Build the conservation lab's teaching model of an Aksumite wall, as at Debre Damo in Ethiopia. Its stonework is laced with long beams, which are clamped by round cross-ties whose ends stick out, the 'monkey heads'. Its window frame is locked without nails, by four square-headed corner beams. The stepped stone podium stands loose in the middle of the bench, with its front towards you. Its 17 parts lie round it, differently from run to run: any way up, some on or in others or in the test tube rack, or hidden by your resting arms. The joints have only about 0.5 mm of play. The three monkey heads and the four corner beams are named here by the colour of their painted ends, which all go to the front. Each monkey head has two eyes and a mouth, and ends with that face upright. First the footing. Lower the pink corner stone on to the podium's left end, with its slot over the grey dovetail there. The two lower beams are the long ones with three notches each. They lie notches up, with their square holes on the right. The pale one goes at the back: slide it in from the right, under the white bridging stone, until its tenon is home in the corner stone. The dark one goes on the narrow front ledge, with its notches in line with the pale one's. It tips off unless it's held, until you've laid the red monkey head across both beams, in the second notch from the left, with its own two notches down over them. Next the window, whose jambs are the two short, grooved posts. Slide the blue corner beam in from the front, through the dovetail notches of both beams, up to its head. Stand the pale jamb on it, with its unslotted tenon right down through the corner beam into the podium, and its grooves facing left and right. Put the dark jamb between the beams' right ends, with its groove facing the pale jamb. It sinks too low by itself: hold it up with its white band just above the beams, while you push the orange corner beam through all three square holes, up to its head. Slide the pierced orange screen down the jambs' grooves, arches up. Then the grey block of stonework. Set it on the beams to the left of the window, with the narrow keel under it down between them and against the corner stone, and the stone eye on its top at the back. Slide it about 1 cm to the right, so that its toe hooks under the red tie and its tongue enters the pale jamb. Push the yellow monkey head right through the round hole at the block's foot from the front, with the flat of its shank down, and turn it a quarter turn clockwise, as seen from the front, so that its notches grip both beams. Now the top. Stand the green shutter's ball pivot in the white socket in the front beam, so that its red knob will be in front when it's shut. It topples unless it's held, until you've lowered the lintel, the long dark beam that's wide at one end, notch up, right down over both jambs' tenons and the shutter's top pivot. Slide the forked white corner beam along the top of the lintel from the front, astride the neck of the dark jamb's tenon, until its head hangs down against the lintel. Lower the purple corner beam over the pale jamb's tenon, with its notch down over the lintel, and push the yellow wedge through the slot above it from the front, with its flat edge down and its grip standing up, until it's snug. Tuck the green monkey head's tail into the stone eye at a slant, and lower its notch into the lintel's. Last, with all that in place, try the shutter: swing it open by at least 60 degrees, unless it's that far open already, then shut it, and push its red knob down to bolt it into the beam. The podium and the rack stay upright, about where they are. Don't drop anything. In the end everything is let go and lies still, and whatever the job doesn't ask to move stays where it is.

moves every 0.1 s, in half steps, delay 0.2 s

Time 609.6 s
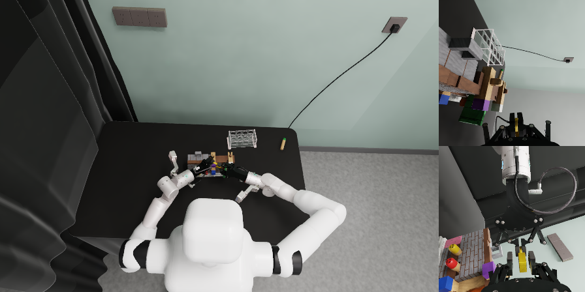C557 R507773399405487529519404518025e615736332 L502773406570526567518403518004e422784295

R500498503500502500475
R500498500500500500486
R500500500500500500490
R501500502500500500490
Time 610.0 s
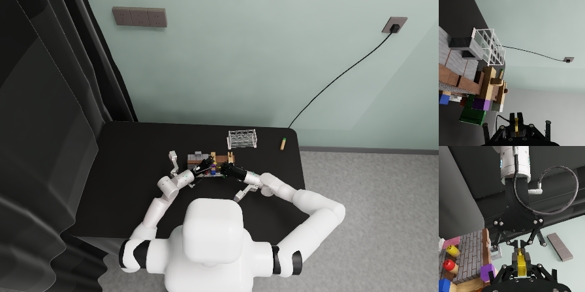C557 R506772399405487530519404518011e614736332 L503773406570526567518403518004e422784295

R501500502500500500490
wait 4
L500500500500500500514
L500500500500500500512
L500500500500500500509
hold
hold
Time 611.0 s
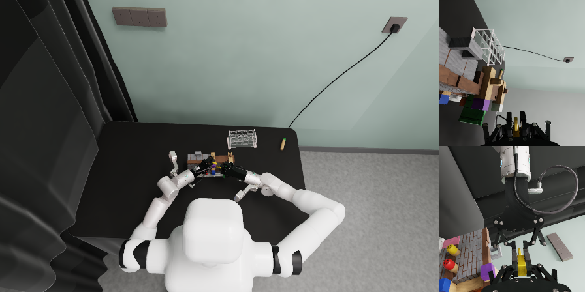C557 R507772399405487530519404518011e614736332 L503773406570526567518403518014e422784295

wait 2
L491496492
L482494484
L478496482
L486502488
L490502490
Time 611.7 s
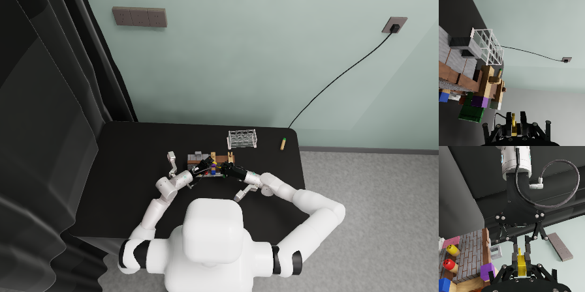C557 R507772399405487530519404518011e614736332 L501771405570525567517403518014e421784293

L491500489
L490498487
L489500489
L489500489
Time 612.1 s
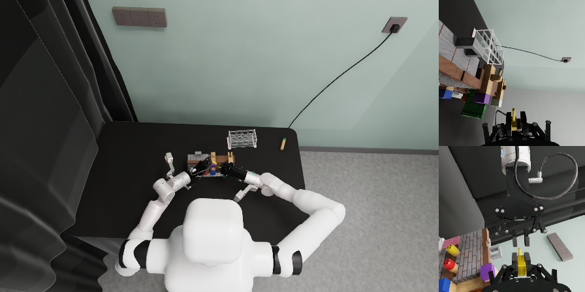C557 R507772399405487530519404518011e614736332 L498771402570525567517403518014e419784291

L490502490
L494502492
L498504497
hold
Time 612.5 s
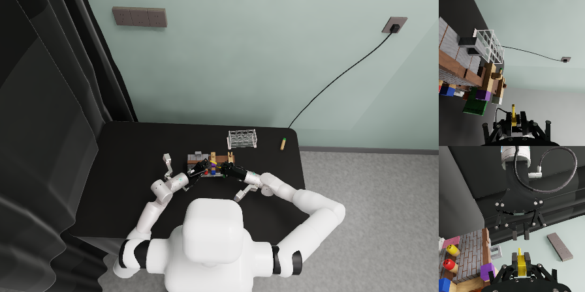C557 R507772399405487530519404518011e614736332 L497770401570525567517403518014e418783289

hold
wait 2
R497502502492508509490 L477490516512494506515
R497504505484516518490 L456478535524488511515
R496508498487510513490 L461484528519490511510
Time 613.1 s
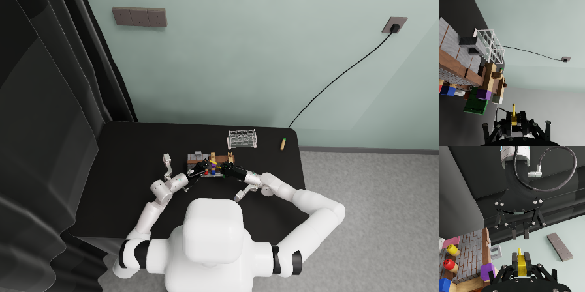C557 R507772400407485533522404519011e614737332 L495769402569524569519403515019e417783289

R494508499486512514490 L461482528520490510500
R498504507482518519490 L450474534528486513500
R493508498486510514490 L463486524517490509500
R494508499487512516490 L463486521519492511500
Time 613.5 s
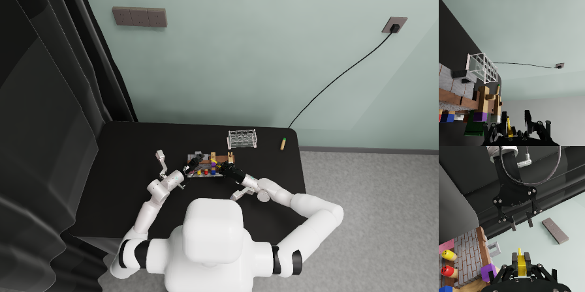C557 R506773401413479545536411527011e614740331 L486764409561516578526404499029e415782289

R497504505482518522490 L451476528528488516500
R493510501477520523490 L444474529529488521500
R492510503477520523490 L447476524529490521500
R492508503479518525490 L448478518530490525500
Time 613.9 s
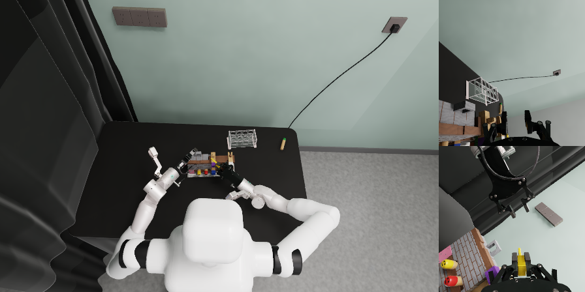C557 R506774402421474555549418531011e612744330 L479760413555509583535407487029e412780288

R491508502479518525490 L453484514528492526500
R494508502477520523490 L456488509527494527500
R493508501477520523490 L458492508525496529500
R492508503479520525490 L461500503522498531500
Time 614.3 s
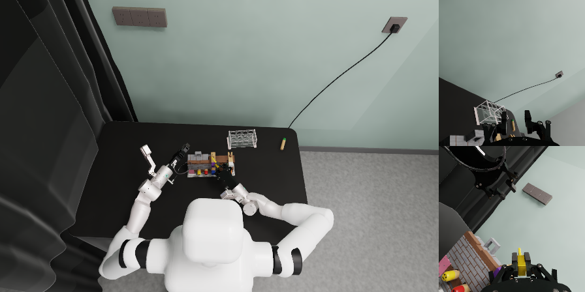C557 R505776404437472572568436535011e609751329 L468755417549498587554422468029e405777287

R491508502479520525490 L463504501519498534500
R492508503477520523490 L466514499517500535500
R492508503479520525490e474544483 L466520496516502536500
R492506503479520525490e470548478 L467532493511502537500
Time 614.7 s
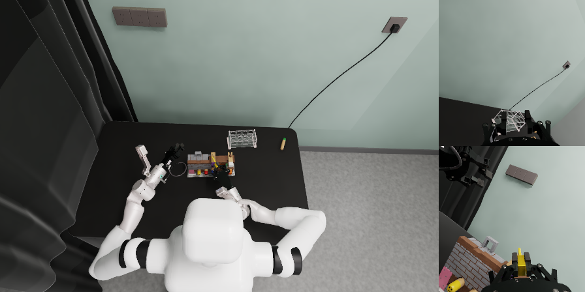C557 R505777405452474584581451532011e604757329 L462755417549496587568439459029e399772286

R494510502477520526490 L468538492508502539500
R494508502479520525490 L467550488504504540500
R494508502479520525490 L465554484501506540500
R494506502479518525490e461546470 L462562484496506537500
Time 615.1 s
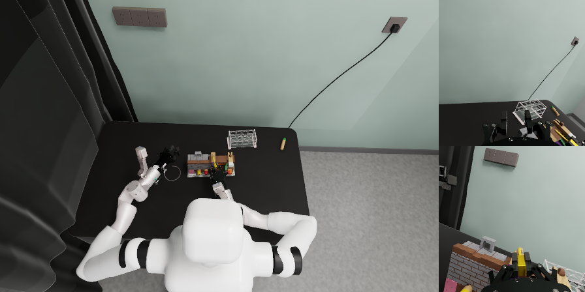C557 R504779406471482594593473524011e597766325 L455762415552504586581466453029e391764284

R492506503480518523490e457550462 L461564483493504533500
R500508503485514517490 L472548487494502525500
R497508502487512513490 L473548485492504522500
R501508504486514514490 L466554483491504525500
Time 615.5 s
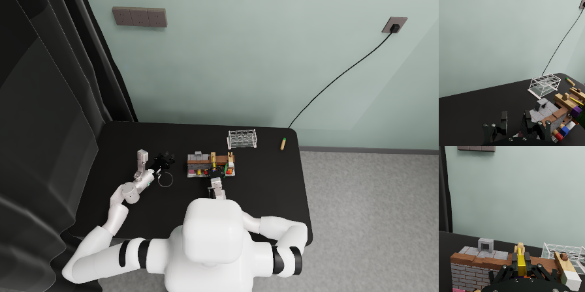C557 R503780407483491598598489516011e591773321 L449772412552517584585483451029e385756282

R495504504485514517490e459538461 L464556483490504526500
R498504501492508509490e468536454 L472546484489502519500
R502508499495504504490 L477534487491502515500e492484493
R503506500 L480528488494502512500
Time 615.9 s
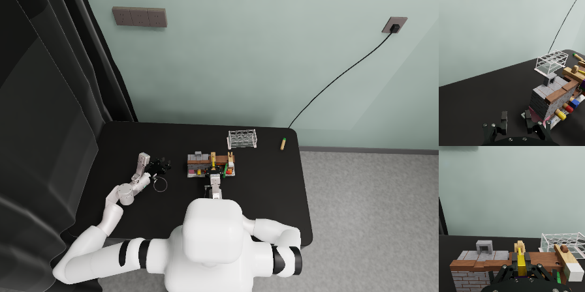C557 R502781407493498600600500507011e584778318 L443783409550532580586494449029e381750281

L483522491496500508500
Re492516471 L487520493495500507500
Re489518463 L489516493495500507500
R504508499 L489514496498500507500
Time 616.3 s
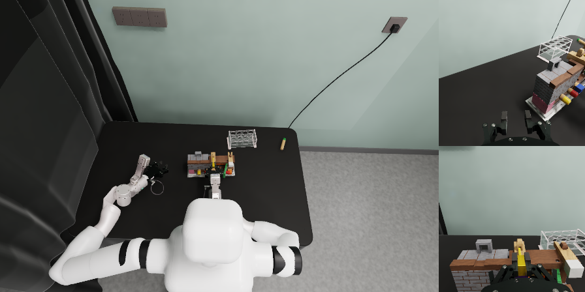C557 R503781407493499600600500507011e583780315 L440787407549538579586497449029e380747281

L491514495497500505500
L491514495497500505500
Re491512472 L491512495
Re491512472 L493508498
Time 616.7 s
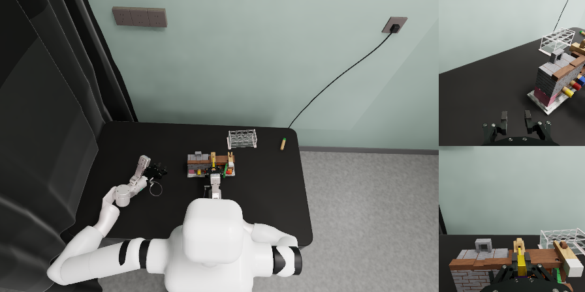C557 R503781407493499600600500507011e581782311 L438790406547542578586499449029e379746280

R503504500 L497502500
hold
hold
hold
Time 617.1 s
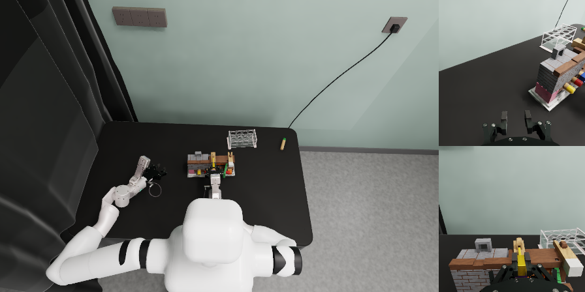C557 R503782407493500600600500507011e581783309 L437791405547543578586499449029e379745280

hold
hold
hold
hold
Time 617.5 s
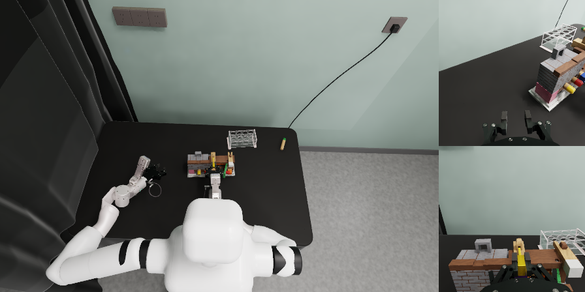C557 R503781407493499600600500507011e580783308 L437791405547543578586499449029e379745280

R500502500500500500509
R500506500
R501508502
R501508502
R499504506e492508483
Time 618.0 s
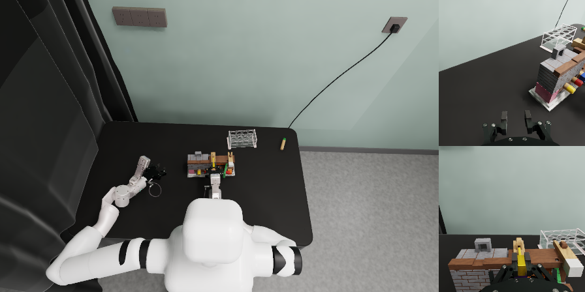C557 R503782408493499600600500507011e580784308 L437791405547543578586500449029e379745280

R499502508e490508485
R503504510
R501502512
R499502511
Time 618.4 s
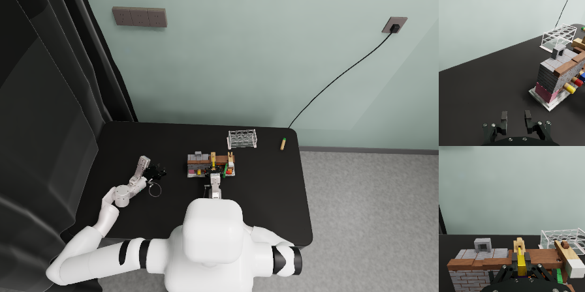C557 R503783409493499600600500507011e579784307 L437791405547543578586500449029e379745280

R499502511
R501502507
R501502504
hold
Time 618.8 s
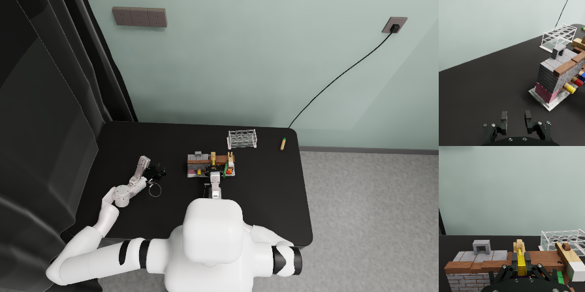C557 R503783411493499600600500507011e578784307 L437791405547543578586500449029e379745280

hold
R501502504500498500490
R500502510
R499502511
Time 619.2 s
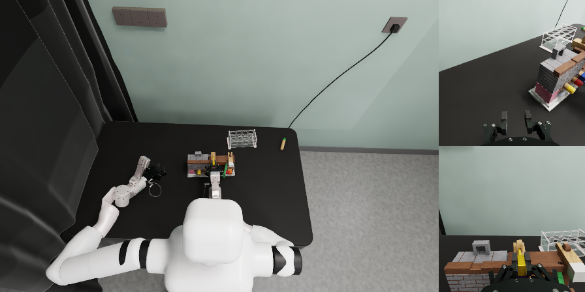C557 R503783411493499600600500507011e578784308 L437791405547543578586500449029e379745280

R499500511
R501500507497500500514
R500502503499500498512
R500500500500500500509
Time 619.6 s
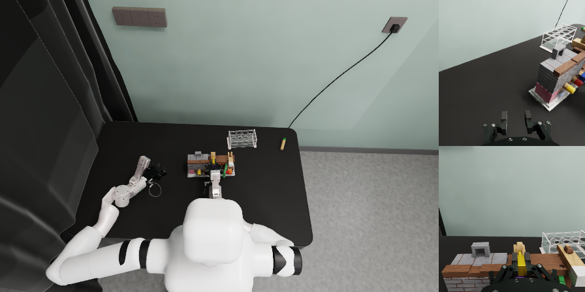C557 R503783413493500600600500507012e578784309 L437791405547543578586500449029e379745280

hold
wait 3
R500498487
R500498474
R501502466
